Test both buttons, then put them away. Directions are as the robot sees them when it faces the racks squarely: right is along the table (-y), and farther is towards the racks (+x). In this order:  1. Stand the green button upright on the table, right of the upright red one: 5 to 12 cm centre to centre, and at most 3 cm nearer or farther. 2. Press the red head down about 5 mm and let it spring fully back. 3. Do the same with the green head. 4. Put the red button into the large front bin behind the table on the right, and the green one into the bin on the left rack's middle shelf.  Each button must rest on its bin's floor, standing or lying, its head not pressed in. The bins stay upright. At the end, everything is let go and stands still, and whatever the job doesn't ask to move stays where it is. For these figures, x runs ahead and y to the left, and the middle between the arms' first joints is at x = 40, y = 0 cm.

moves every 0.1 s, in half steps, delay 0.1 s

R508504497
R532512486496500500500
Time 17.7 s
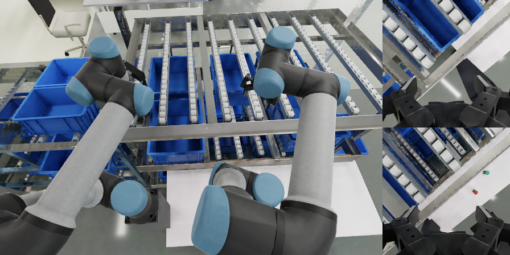C562 R564672371502600500578499437085 L439675365500600498578499437085

R568526470494502499500
R605542446490504501500
R637558420486504502500
R654572394481504504500
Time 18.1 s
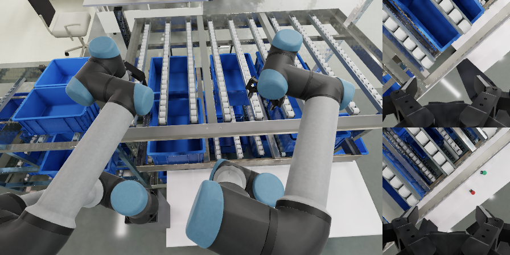C562 R571675368502600498577497437085 L439675365500600498578499437085

R659582368479506508500
R649586351478506512500
R632588341480506514500
R608586340484506516500
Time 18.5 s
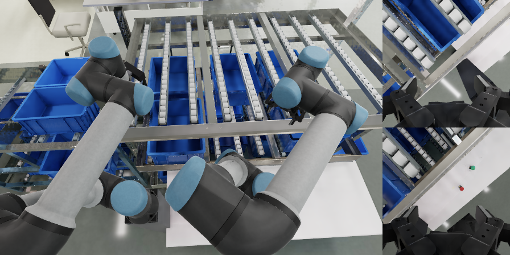C562 R590683355500600490576494436085 L439675365500600498578499437085

R582578351486504516500
R558568372490504517500
R536552404492504513500
R518536436495502509500
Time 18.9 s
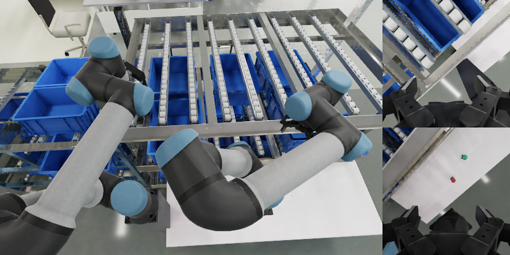C562 R602692337493599485575495434085 L439675365500600498578499437085

R507522463497502506500
R501512478
R497508488
R497506494
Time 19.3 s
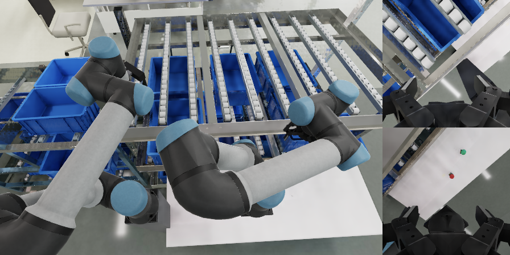C562 R604695331491598483575496434085 L439675365500600498578499437085

R497506496
R496504498
R498502498
hold
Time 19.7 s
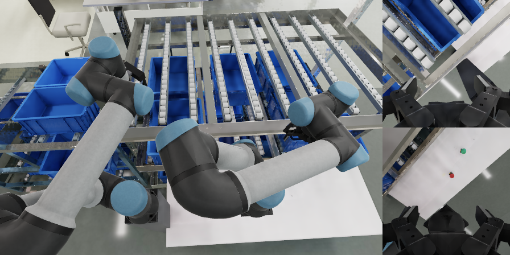C562 R603696331490598483575496434085 L439675365500600498578499437085

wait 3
R506504501500498502500
R520518500501494506500
R542542501501490512500
R567570498504482521500
R588602492505476529500
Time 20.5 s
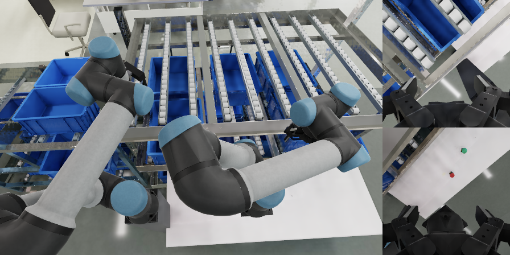C562 R605698331488598483576498435085 L439675365500600498578499437085

R601632484510470537500
R604662472513466542500
R600686460519464547500
R585702450525462547500
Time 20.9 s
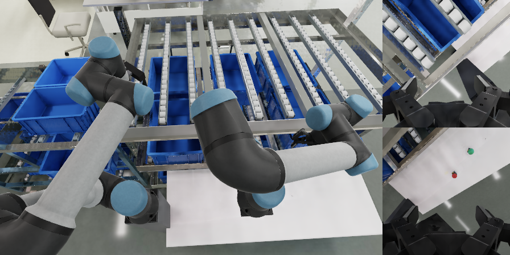C562 R617712329476596483583511445085 L439675365500600498578499437085

R566712439530462548500
R542712437535464546500
R520704436539466543500
R499688439540470539500
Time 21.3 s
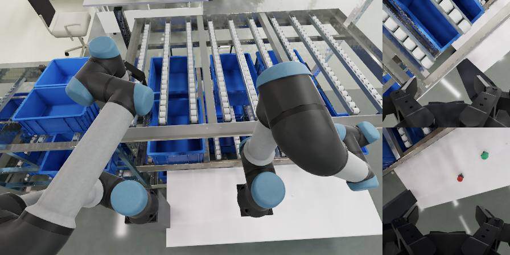C562 R626737322460591489586533461085 L439675365500600498578499437085

R486666448536476533500
R479634459533480526500
R479598471524486519500
R484564484517492512500
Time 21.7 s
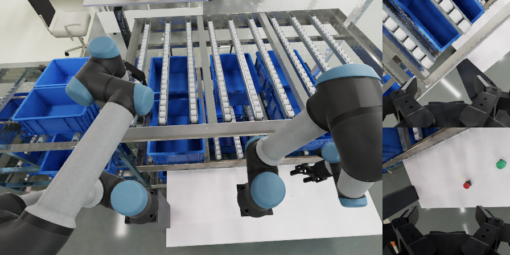C562 R626757315448585497583550476085 L439675365500600498578499437085

R489538493509496507500
R494520497506498503500
R496510500
R498506500
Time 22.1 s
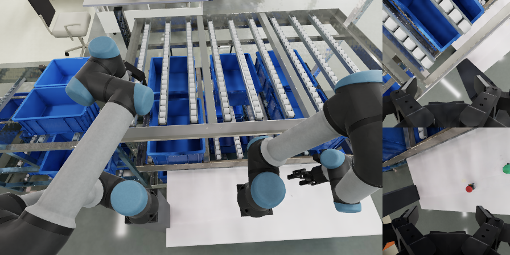C562 R624763314445583500582554481085 L439675365500600498578499437085

hold
hold
hold
hold
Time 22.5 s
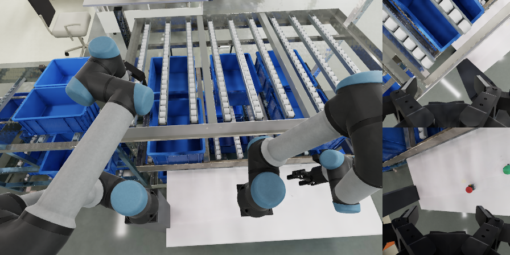C562 R624763314445583500582554482085 L439675365500600498578499437085

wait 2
R504504500502498500500
R516516500506494499500
R532536500512488497500
R553562496521482494500
R573590495529474491500
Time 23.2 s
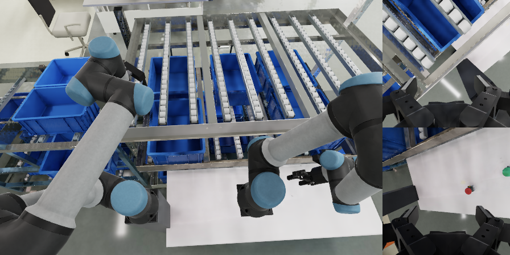C562 R625765314445583501582555485085 L439675365500600498578499437085

R588620492538466488500
R596648491544460483500
R598674490551454480500
R592698487553448476500
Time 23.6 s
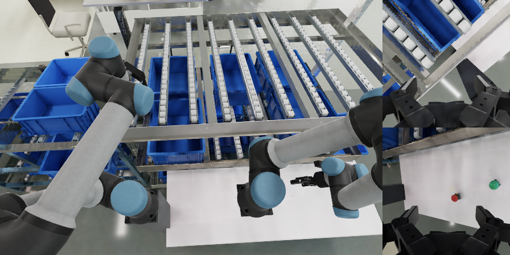C562 R634778313448585507585552504085 L439675365500600498578499437085

R582716488554444472500
R568728488554442470500
R550734490552440468500
R531734494550440468500
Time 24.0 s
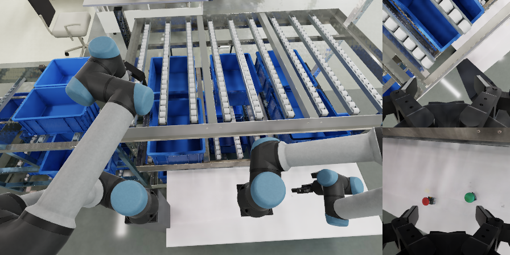C562 R645803312455588515586539534085 L439675365500600498578499437085

R512726497546442465500
R496710502542446467500
R483690506536452468500
R477662507530458471500
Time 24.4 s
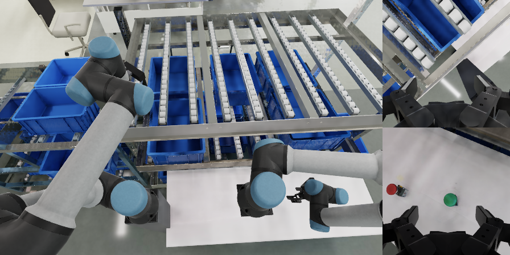C562 R647830311462589523578518560085 L439675365500600498578499437085

R475630509523466477500
R479594508516474482500
R485560504512484487500
R494536503507490493500
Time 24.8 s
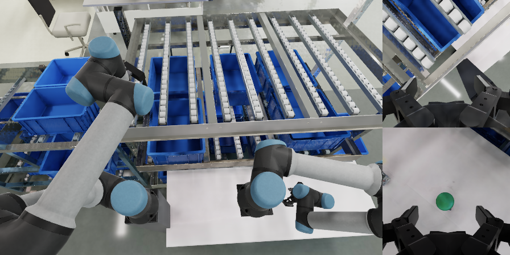C562 R644847313467590528569503572085 L439675365500600498578499437085

R498518500502494496500
R502510500
R502506498
R502504498
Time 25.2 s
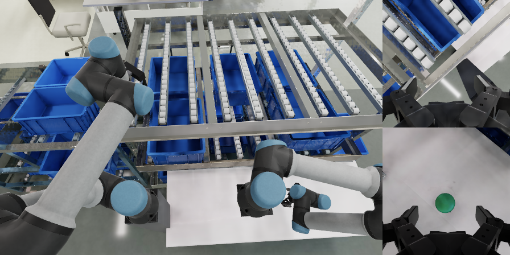C562 R643850313468590529567500574085 L439675365500600498578499437085

hold
hold
hold
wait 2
R496510503500500500479
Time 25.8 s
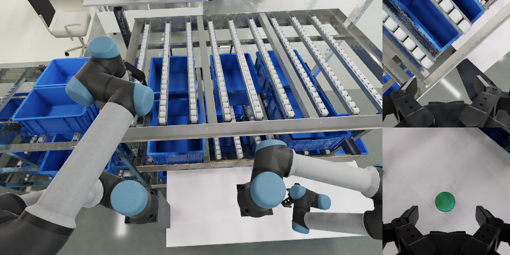C562 R643851313468591528567500574085 L439675365500600498578499437085

R489520505500500500479
R485530506502502500479
R483538506
R485532506502502500492
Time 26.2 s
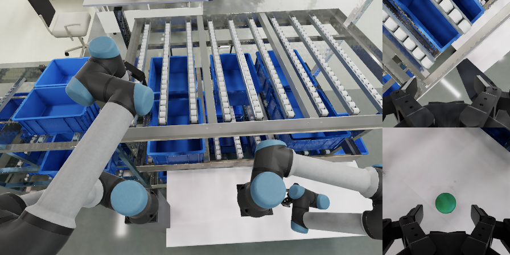C562 R642853313468591528567500575068 L439675365500600498578499437085

R487534507
R487534508
R489534509
R489534511
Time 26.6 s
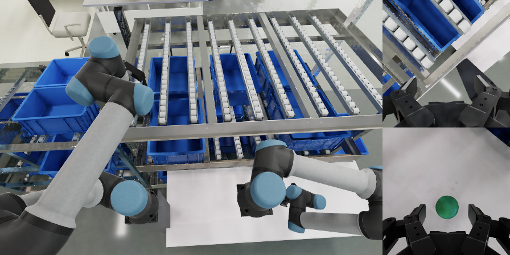C562 R641857314468590529567500574064 L439675365500600498578499437085

R489532511
R491528511
R493522509
R495516505500500500460
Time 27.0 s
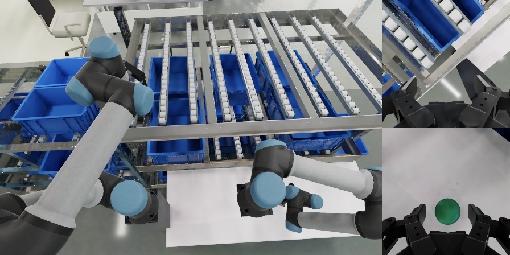C562 R639861315468590529567500574064 L439675365500600498578499437085

R498510504500500500460
R498506504500500500460
hold
R500500502500500500460
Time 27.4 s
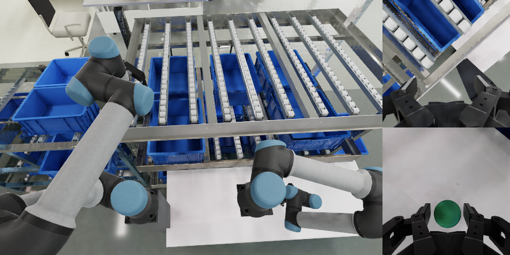C562 R639862315468591528567500574043 L439675365500600498578499437085

R500500500500500500463
R500500500500500500463
R500500500500500500463
R500488500
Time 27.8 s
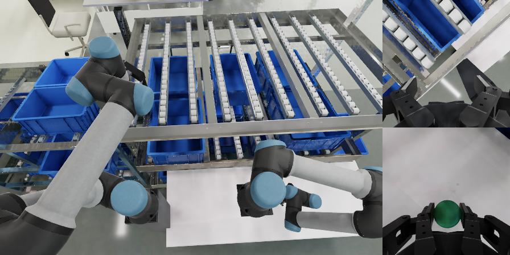C562 R639862315468591528567500574037 L439675365500600498578499437085

R500476500
R500464500
R502454500
R502454498
R504462498
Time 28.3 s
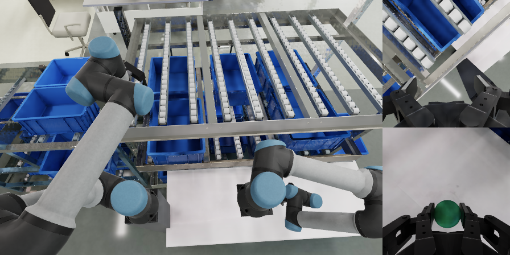C562 R638859316468590528567500574037 L439675365500600498578499437085

R504474498
R504484498
R504490498
R504492498
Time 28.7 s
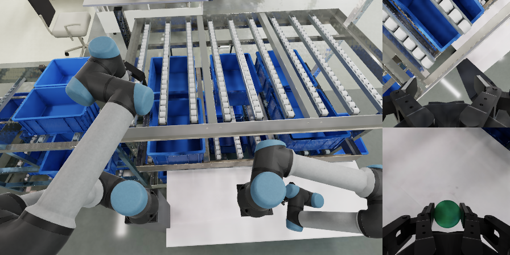C562 R638856316468590528567500574037 L439675365500600498578499437085

R504494498
R502494498
R502496500
hold
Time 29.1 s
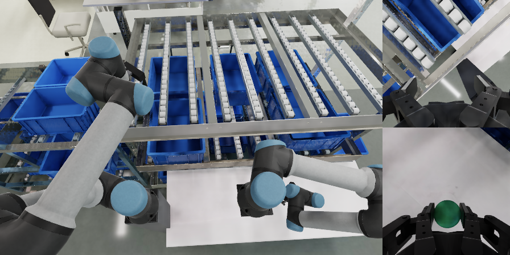C562 R639855316468591528567500574037 L439675365500600498578499437085

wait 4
R488504486
R459510455500496498490
R420516416498492498490
R376516388498488498490
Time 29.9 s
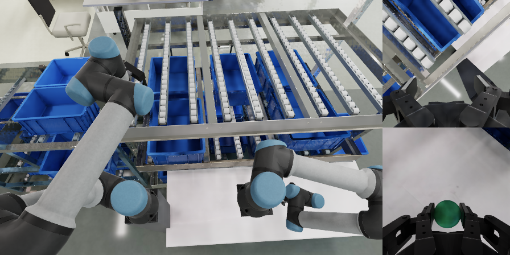C562 R638855315469591528567500574037 L439675365500600498578499437085

R345510381498486500490
R339502396500486502490
R360496423502488504490
R401494454502492504490
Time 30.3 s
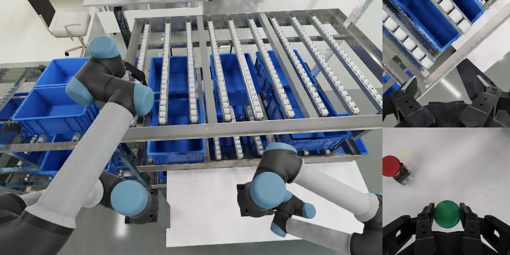C562 R622857300468591526562500578037 L439675365500600498578499437085

R436494476
R465496490
R480498498
R488500501
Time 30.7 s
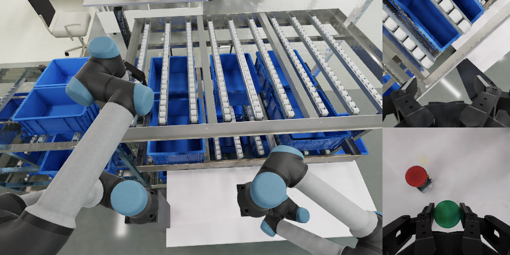C562 R614856295467591525560500580037 L439675365500600498578499437085

R490502501
R492502501
R496502502
hold
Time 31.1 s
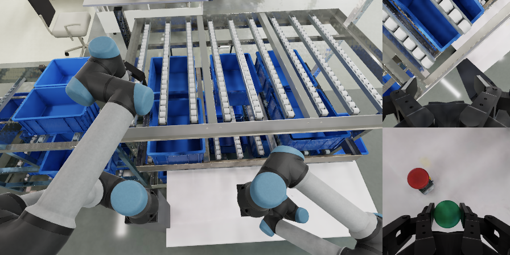C562 R612856295466591525560500580037 L439675365500600498578499437085

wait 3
R500512500
R498524498
R496534498
R494534497
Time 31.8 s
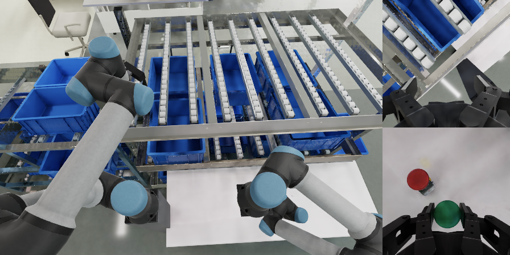C562 R612857296466590525560500580037 L439675365500600498578499437085

R496530498
R498524498
R500518496
R502512496
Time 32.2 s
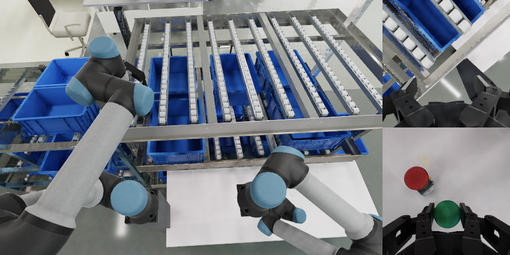C562 R611861296466590526560500580037 L439675365500600498578499437085

R502508496500500498527
R502506498500500498527
R502504498500500498527
R502504498500500500527
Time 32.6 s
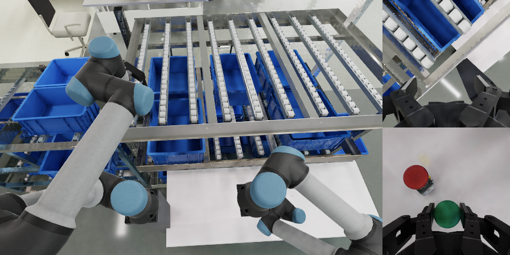C562 R611862295466590526560500580037 L439675365500600498578499437085

R502502498500500500522
R502502498500500500507
R502488498
R500476498
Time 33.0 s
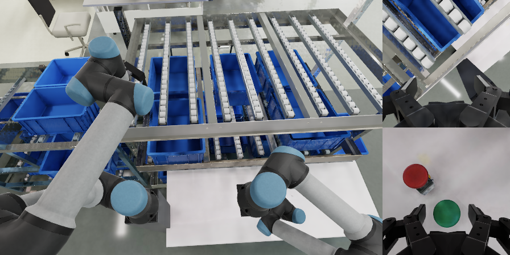C562 R611862295466591526560500580064 L439675365500600498578499437085

R500464500
R500456500
R502450498
R502456498
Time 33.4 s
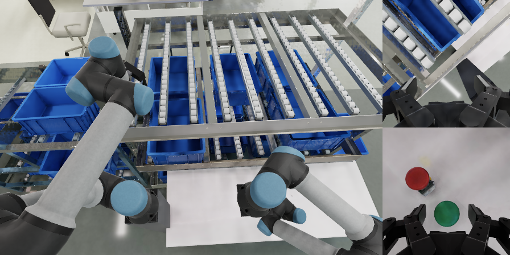C562 R611859295466590526560500580064 L439675365500600498578499437085

R502456498500500500460
R502454498500500500460
R502464498500500500460
R502474498
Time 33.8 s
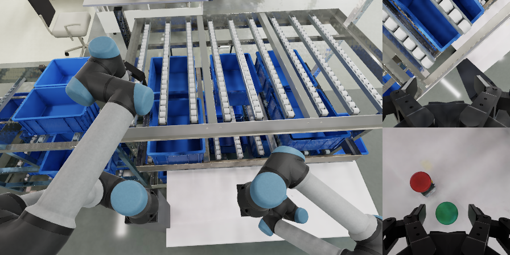C562 R611854295466590526560500580057 L439675365500600498578499437085

R502482498500500500468
R502490498500500500484
R502492498500500500494
R500494500500500500494
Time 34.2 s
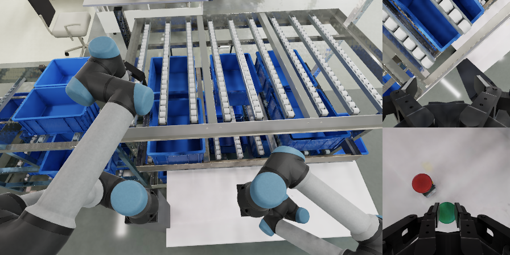C562 R611852295466590526560500580021 L439675365500600498578499437085

hold
hold
hold
hold
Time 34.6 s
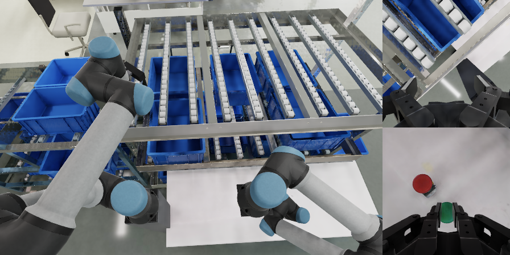C562 R611851295466590526560500580018 L439675365500600498578499437085

hold
R488504497500498500500
R459508493500490502500
R418512492503480506500
R382512496507472513500
R367508502508468515500
R382504506508472513500
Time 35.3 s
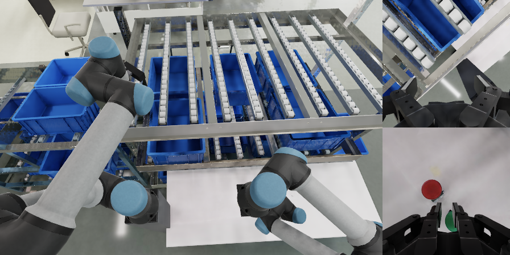C562 R604852294463590524555500584018 L439675365500600498578499437085

R414500508507480511500
R444498509505488507500
R469498508503494504500
R481500506
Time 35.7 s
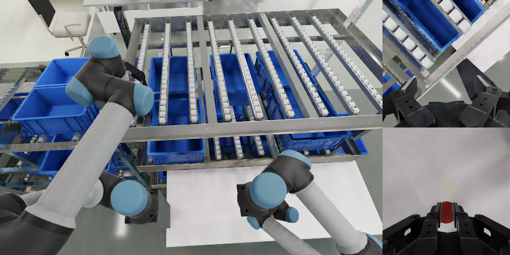C562 R593853294457587523547500588018 L439675365500600498578499437085

R489500505
R491500505
R493500505
R496500503
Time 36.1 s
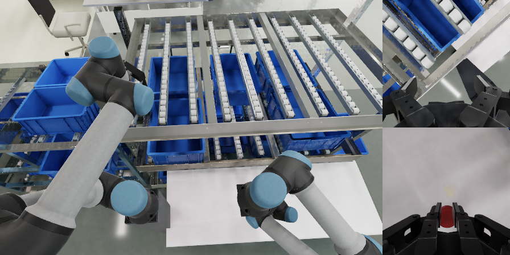C562 R591853294456587523546500589018 L439675365500600498578499437085

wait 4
R502504498
R502506498
R502510498
R500512498
R500514500
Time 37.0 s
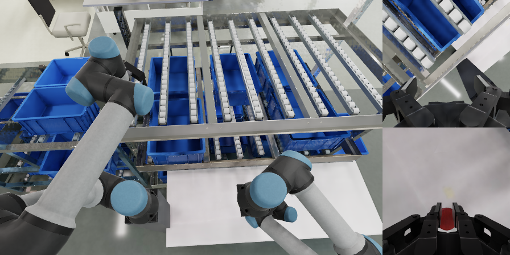C562 R590853295455586523546500589018 L439675365500600498578499437085

R500512498
R500512498
R502512498
R502512498
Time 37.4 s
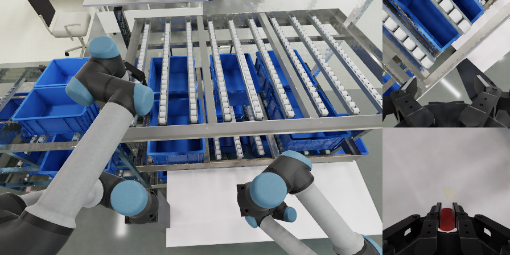C562 R590854295455586523546500589018 L439675365500600498578499437085

R502512498
R502510498
R502510498
R502510498
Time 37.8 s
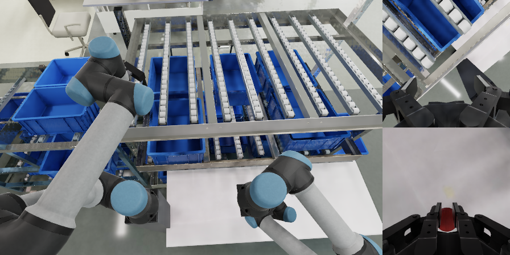C562 R590855295455586523546500589018 L439675365500600498578499437085

R502512498
R502512498
R502512498
R502510498
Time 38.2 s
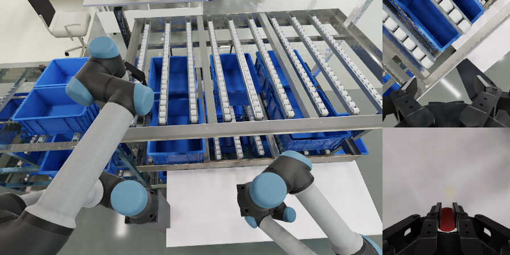C562 R590856295455586523546500589018 L439675365500600498578499437085

R502508498
R502506498
R502506498
R502504498
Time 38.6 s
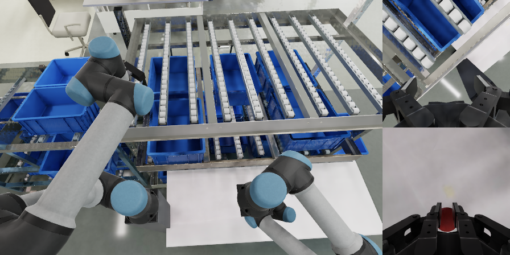C562 R590857295455586523546500589018 L439675365500600498578499437085

hold
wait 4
R500490500
R500480500
R500474500
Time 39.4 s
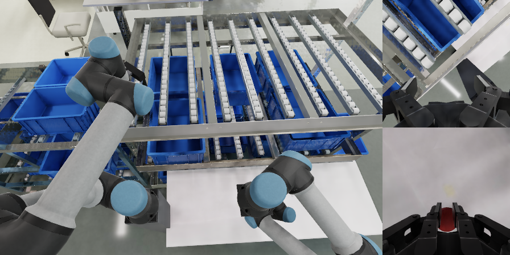C562 R590857295456587523546500589018 L439675365500600498578499437085

R500468500
R500474498
R500480498
R502486498
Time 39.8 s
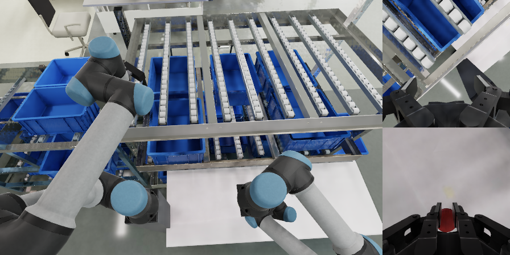C562 R590854295456587523546500589018 L439675365500600498578499437085

R502490498
R502494498
R500496498
hold
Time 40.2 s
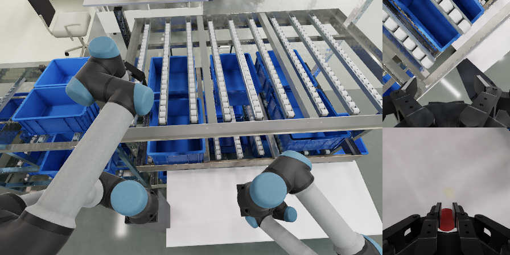C562 R590853295456587523546500589018 L439675365500600498578499437085

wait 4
R523502497497500496500
R571506494490500485500
R623506503485500474500
R638504511485500470500
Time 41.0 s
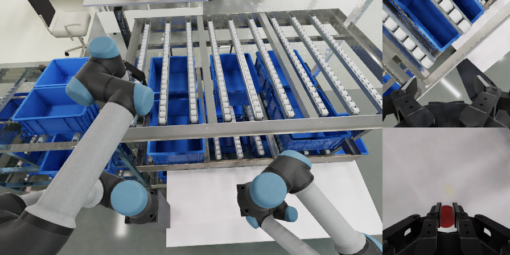C562 R593853294457588522546500589018 L439675365500600498578499437085

R613502514489498476500
R579500514494498483500
R545500509497498490500
R523502507
